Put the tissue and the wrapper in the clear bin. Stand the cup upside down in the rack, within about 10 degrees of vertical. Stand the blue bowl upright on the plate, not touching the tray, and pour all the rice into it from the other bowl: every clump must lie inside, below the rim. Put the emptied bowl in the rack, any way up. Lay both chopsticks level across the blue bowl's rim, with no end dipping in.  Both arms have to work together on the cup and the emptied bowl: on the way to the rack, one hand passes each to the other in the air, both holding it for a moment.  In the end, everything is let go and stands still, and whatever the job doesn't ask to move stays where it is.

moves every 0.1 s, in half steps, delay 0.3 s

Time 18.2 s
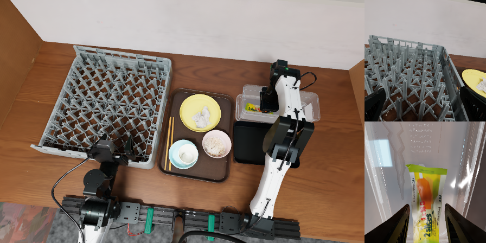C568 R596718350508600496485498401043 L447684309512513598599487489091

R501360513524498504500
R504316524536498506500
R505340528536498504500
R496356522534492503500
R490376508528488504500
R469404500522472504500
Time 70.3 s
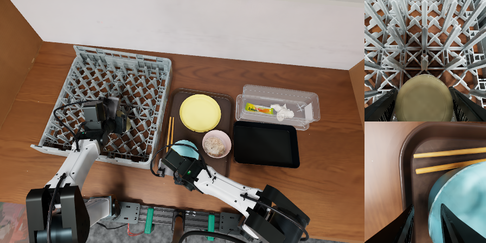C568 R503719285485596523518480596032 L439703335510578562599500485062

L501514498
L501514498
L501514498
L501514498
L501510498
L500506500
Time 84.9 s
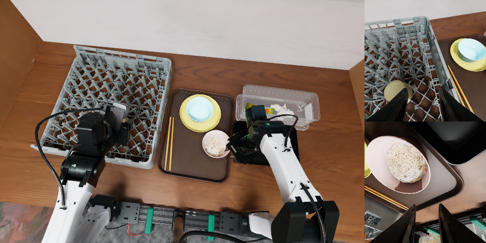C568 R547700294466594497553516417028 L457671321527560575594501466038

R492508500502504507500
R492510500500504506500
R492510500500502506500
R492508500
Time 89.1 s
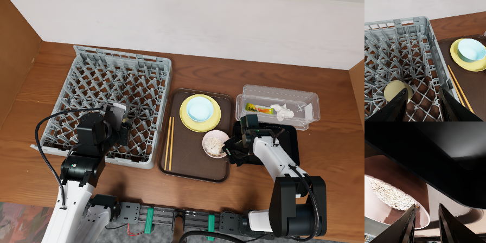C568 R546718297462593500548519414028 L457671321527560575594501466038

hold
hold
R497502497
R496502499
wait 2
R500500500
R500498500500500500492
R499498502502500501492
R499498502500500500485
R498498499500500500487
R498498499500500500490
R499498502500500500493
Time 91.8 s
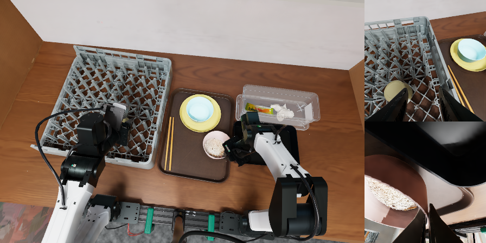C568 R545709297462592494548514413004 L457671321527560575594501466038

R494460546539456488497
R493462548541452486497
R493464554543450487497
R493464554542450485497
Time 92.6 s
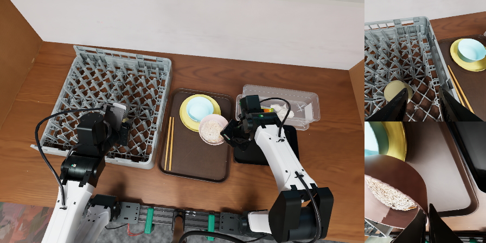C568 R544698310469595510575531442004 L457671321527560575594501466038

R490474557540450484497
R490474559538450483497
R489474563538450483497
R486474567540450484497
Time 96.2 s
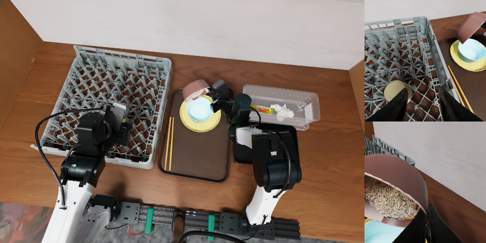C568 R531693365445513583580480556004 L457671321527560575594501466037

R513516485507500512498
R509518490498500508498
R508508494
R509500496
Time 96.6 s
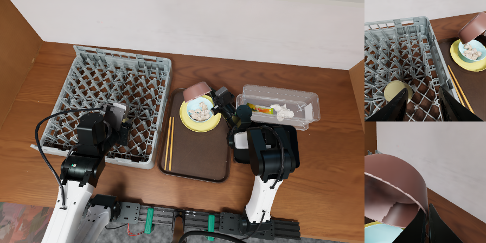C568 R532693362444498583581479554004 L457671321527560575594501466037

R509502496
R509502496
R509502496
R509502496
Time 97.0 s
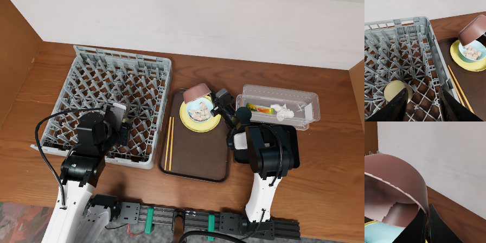C568 R532694362444498583581480555004 L457671321527560575594501466037

R509502496
R509502498
R505502497
hold
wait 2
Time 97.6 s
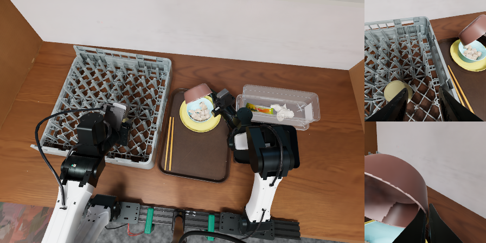C568 R533694362444498583582481554004 L457671321527560575594501466037

hold
R501480498485506500498 L516500500503498497500
R501462496471512498498 L533500501506494493500
R500424494469516500498 L543504502507490491500
R499380498482520499498 L538514498505486491500
R488386490482520499498 L532518498503482490500
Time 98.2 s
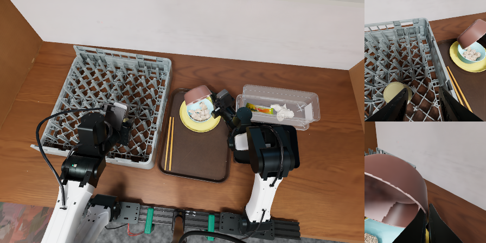C568 R534701360445513583582490556004 L460669321530557577593501464037

R480404488480520499498 L529518500505480491500
R480410484480520499498 L529516502505478491500
R476412481482522499498 L528520504503478490500
R475412479482522499498 L526522503502478492500
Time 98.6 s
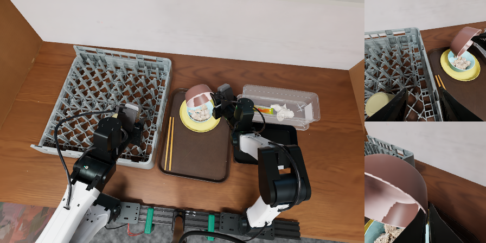C568 R534693356454535582587501549004 L470668321531550581594498465037

R473414476481524501498 L526522503502478492500
R475416477481524501498 L526520503504478493500
R476418475479524500498 L526520505504478493500
R474418474479524500498 L524520503506478493500
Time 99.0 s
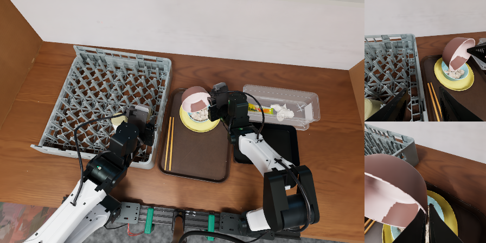C568 R530691349462555574591509540004 L478668321529545584595494470037

R472418474481522503498 L524520503506478493500
R473418478484522504498 L522520502505480495500
R476422481489520503498 L515522504504480495500
R479428486493518502498 L510518503503482497500
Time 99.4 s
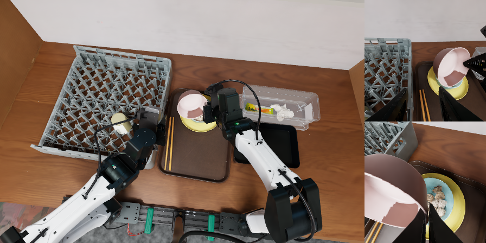C568 R527688341471573562595514528004 L487668322527538588596490475037

R485440496499512502498 L499516502501486498500
R484448498499510502498 L494512500500490500500
R485456496498508501498 L491508502500492500500
R481462493496506501498 L494508500
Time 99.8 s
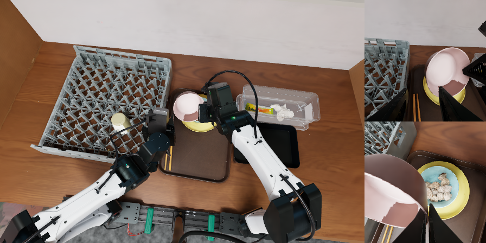C568 R524683336476580555597517518004 L491670322522536591597489480037

R481466493496506501498 L494508498
R481470493494506500498 L496508499
R481468495496504499498 L496508499
R482470499 L496508499
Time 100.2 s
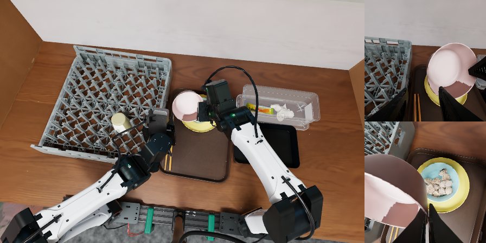C568 R523680334478583551597519512004 L490670322520535591598488483037

R485472502 L496508499
R489474503 L496508499
R491474504 L496508499
R491474504 L498508499
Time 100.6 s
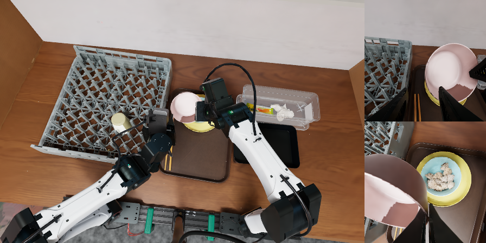C568 R522680333478585547598520509004 L490670322520535591598488483037

R490474506505498497498 L499508498
R490474506505498497498 L499508498
R490480506506498500498 L499508498
R493486502 L498508499
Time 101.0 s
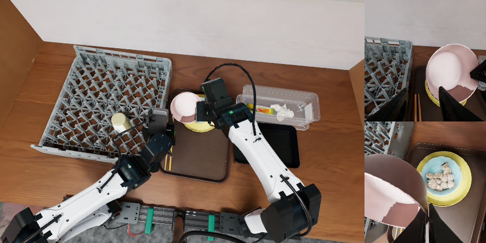C568 R522679332479586547598519509004 L490670323519535592598488484037

R494488500 L498508499
R494488500 L499506498
R494488500 L499508498
R494488500 L498506499
R494488500 L498508499
R496488501 L499506498
R498488501 L499508498
R499488502 L498508499
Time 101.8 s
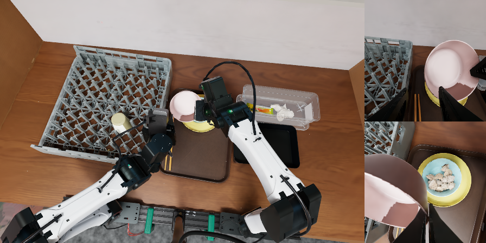C568 R521678333479585548598519509004 L490670322519535592598488484037

R499488502 L498508499
R498490501 L498506499
R498490501 L498506499
R498492501 L498506499
R499492502 L498506499
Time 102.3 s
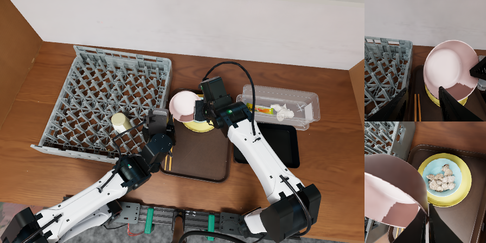C568 R521678333479585548598519509004 L490670322519535592598488484037

R499492502 L498506499
R500492500 L499506498
R500494500 L499506498
R500494500 L498504499
R500494500
R500494500
R500494500
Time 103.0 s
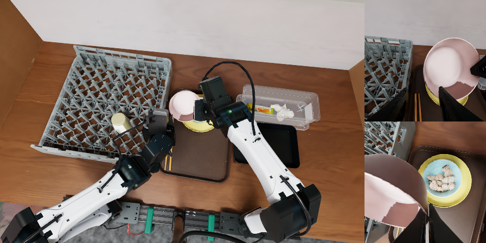C568 R521677333479585549598519510004 L490670322519535591598488484037

R500494500 L507510521
R500494500 L512516539
R500494500 L514522547
R500494500 L513516543
R500494500 L512500530
R500496500 L513492527502506499500
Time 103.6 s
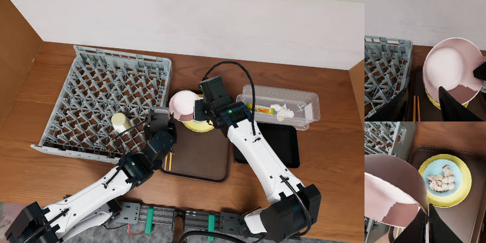C568 R521677333479585549598519510004 L491674327518536592598488486037

L513484527502506499500
L513486528
L515480529503504497500
L517474530505504495500
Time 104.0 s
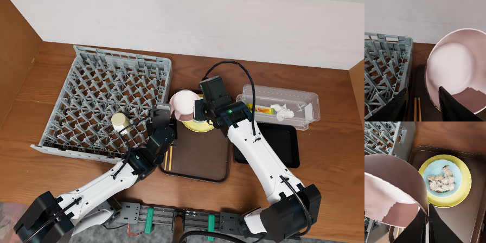C568 R521677333479585549598519510004 L491678330518538591598489485037

L517474530505504495500
L515474529505504497500
L513474522505504497500
L512472518507504498500
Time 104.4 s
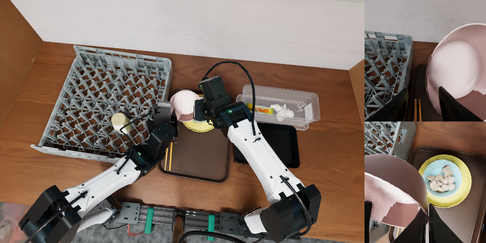C568 R521677333479585549598519510004 L492679333518539590598489485037

L510472515507504498500
L508474515505502497500
L507474512
L507474512
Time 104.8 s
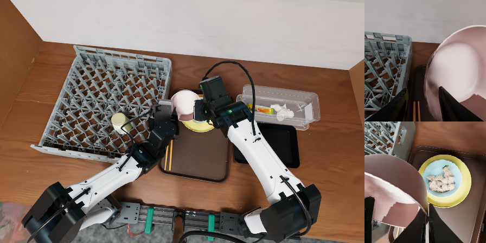C568 R521677333479585549598519510004 L493679334519538591598489485037

L507474512
L507474512
L507474512
L507474512
L507478512
L504488507
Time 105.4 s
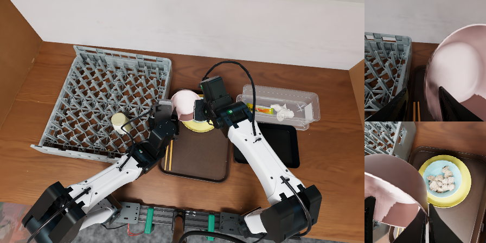C568 R521677333479584549598519510004 L493679334519538591598489485037

L503496503
hold
L502500501
L500500500
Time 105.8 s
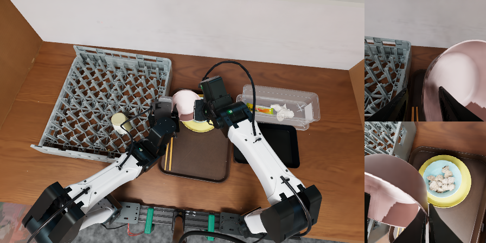C568 R521677333479584549598519510004 L493676336519536591598488485037

L500500500500500500492
L500500500500500500492
L500500500500500500484
L500500500500500500484
L502500501500500500485
L502500501500500500489
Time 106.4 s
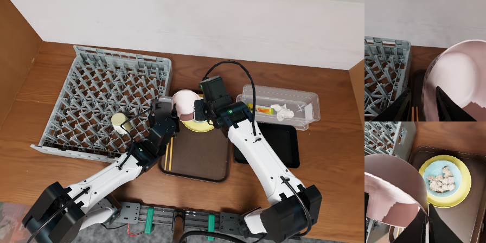C568 R521677333479584549598519510004 L493676336519536591598488485024

L502500499500500500492
L501502498499502502493
L503506497500504506494
L503506497500504508495
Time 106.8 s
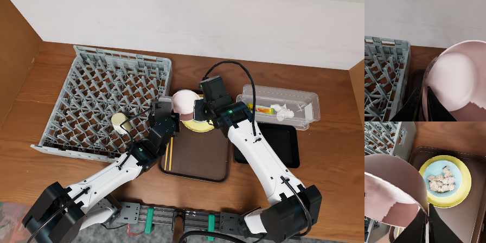C568 R521676333478584550598520509004 L493676336519536591598484486007

L501506496502504509495
L501506496502504509495
L501506496499504510495
L501506496499504510495
L503506497502504509495
L503506497502504509495
L503506497499504510495
L503508497499506510495
L503506497502506509495
L503506497501506511495
L501506496501504511495
L501506496501504511495
L501506496501504511495
L503506497501506511495
L503506497499506510495
L503506497499506510495
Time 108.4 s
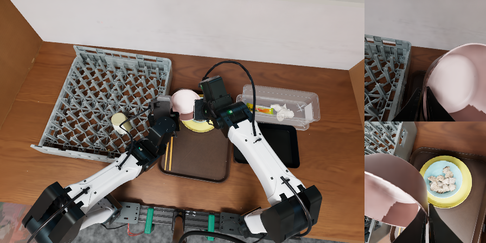C568 R521676333478584550598519510004 L493676336519536592598483487006

L501506496501504511495
L501506496501504511495
L501506496501504511495
L503506497499506510495
L503506497499506510495
L503506497501506511495
L501506496501504511495
L501506496501504511495
L501506496501504511495
L503506497499506510495
R500502500498500499526 L503506497499506510495
R500502500498500499526 L503506497501506511495
R498496508501504502516 L503506497500504508500
R498494508500510506500 L501504496
R498496508500512506500 L501504496
R498496508500512508500 L501504496
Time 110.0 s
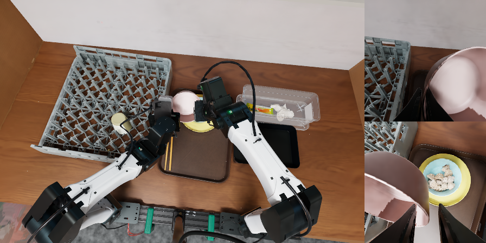C568 R521677332479585548598516515028 L493676336519536591598488484004

R502476484500514508500 L501514511
R507458460500514508500 L499526525
R505456466501514511500 L498524522
R483472470497516510505 L483520522490504499497
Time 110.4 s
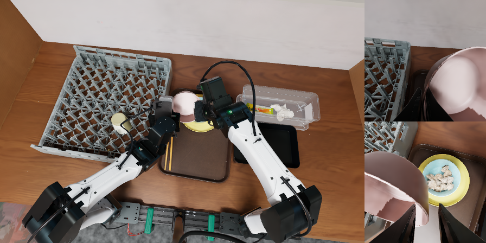C568 R522677332480586547598515515028 L493676336519536591598489484004

R465506468484518506505 L473512524482508499497
R448536469472522503509 L462506525475510499497
R438548483470528502507 L466488524474514495497
R441548496475530501500 L476478518479516494497
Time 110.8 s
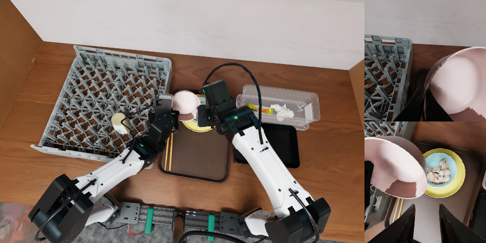C568 R522675323482588543598512516031 L490683340518543588598491485004

R441548496475532501507 L477472516479518492497
R439546496475532501507 L477472516479518492497
R440542498477530502500 L477472516481516493497
R438548497477530500506 L477476516481518495497
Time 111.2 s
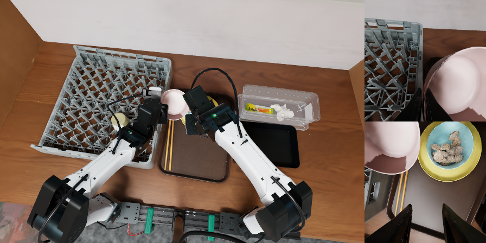C568 R515685317489596527599508511040 L481685344519559578598491483004

R435552494477530500506 L474488518476518496497
R433552494479530502500 L474492518476518497497
R434560498484528504500 L476490518478518496497
R434564505492526506500 L478486519478518496497
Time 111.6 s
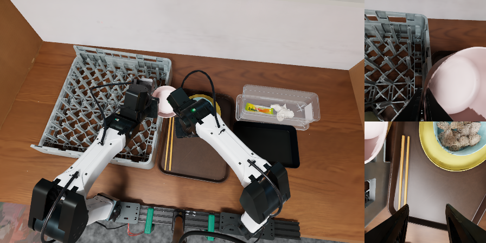C568 R508694315497599513600502505047 L473683346522570567597489480004

R431570508496524507500 L474486520478516496497
R444548507498522508500 L487486515488514497497
R463526504498522508500 L478488519484516498497
R473508507500522508500 L464492517473518499497
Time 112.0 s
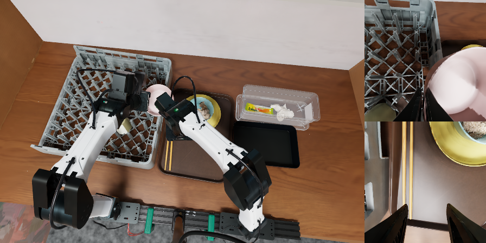C568 R500704314500600506600500502047 L466683348525581553596486476004

R475504508502520509500 L453492528467518499497
R477504508500520508500 L454492531473518499497
R477504508500520508500 L470490527482518497497
R478504506500518506500 L483500518490514497497
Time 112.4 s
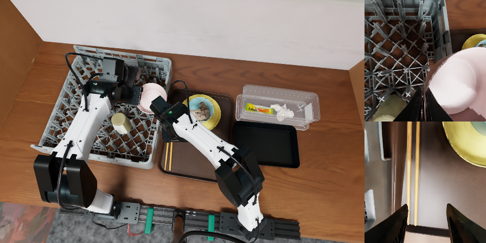C568 R499707314500600505600500501047 L458683350525590536595484473004

R478504506500518506500 L490508514497510497497
R478504506500518506500 L492516506497506497497
R478504506500518506500 L491516504495502496497
R478504506500518506500 L491512502495502495497
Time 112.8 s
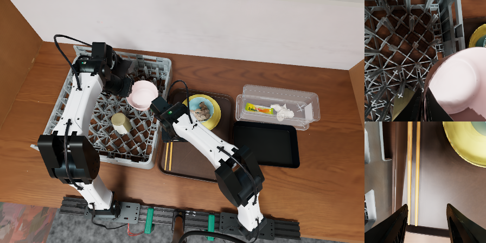C568 R498707314500600505600500500047 L453684354527593526593482468004

R478504506500518506500 L493512502495500495497
R479502507500518506500 L495510503
R486502506500516506500 L495510503497500495497
R493500504501512504500 L495510503
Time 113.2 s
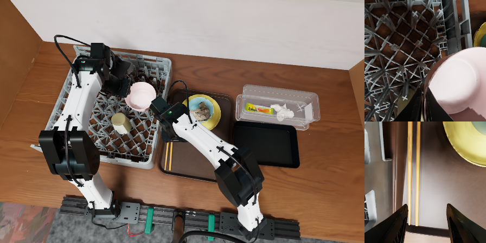C568 R498707314500600505600501499047 L451687354527594523593482467004

R495500503499508502500 L499506502
R498500501499508502500 L501504502
R495500503499508502500 L504502501
R498500501499508502500 L504502501
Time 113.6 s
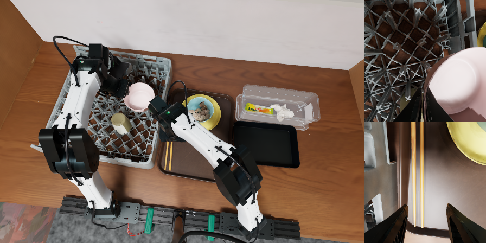C568 R496708314498600506600502495047 L449688355527594522592482466004

R498500501499508502500 L504502501
R498500501499506502500 L504502501497498495497
R498500501499506502500 L504502501497498495497
R498500501499506502500
R498500501499506502500
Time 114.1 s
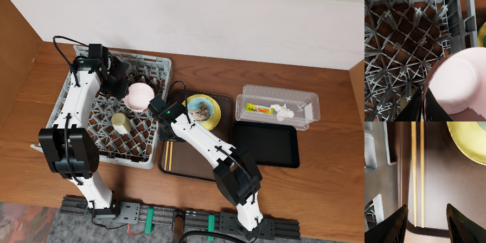C568 R496708314498600506600502495047 L449688355527594522592481466004

R498500501499506502500 L502496501
R498500501500506500500
hold
hold
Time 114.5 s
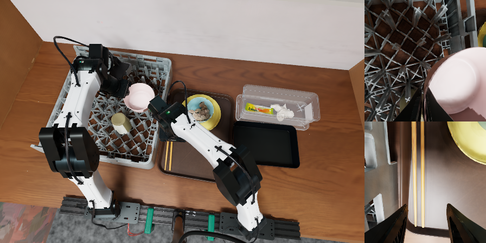C568 R496708314498600505600503494048 L450689355528593522592480466004

hold
hold
hold
hold
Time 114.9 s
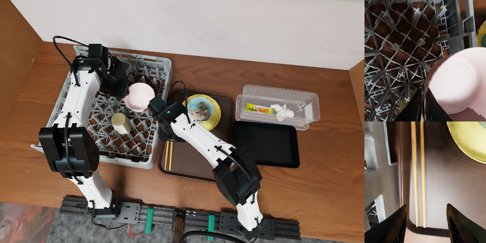C568 R496708314497600505600503492048 L450688355529593522592480466004

R496530499 L499510504499498502497
R492552498500498500500 L498518506499496504497
R498560493 L498520506
R507566481493498494500 L496522505498498506497
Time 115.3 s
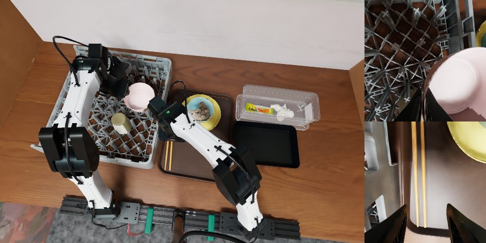C568 R495708315497600506600504492048 L450689355529593522592480466004

R506558485495498496500 L498524501498498506497
R506552485495498496500 L498524501500500506497
R509546484495498496500 L497524497498500506497
R511536484495498495500 L498526491496500507497
